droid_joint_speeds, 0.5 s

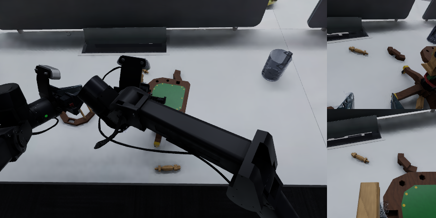R joints 59 131 126 -50 56 53, 415 81 197, 85 -17 -50, -22 -97 -4, 8. L joints 9 80 45 13 47 2, 404 243 195, 74 -61 -28, -55 -79 27, 35. Camera 4 4 707, 54 2 -84, -1 -100 -3

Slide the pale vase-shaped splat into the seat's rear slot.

[-0.03, -0.21, -0.40, 0.45, -0.15, -0.31, 1.00, 0.00, 0.00, 0.00, 0.00, 0.00, 0.00, 0.59]
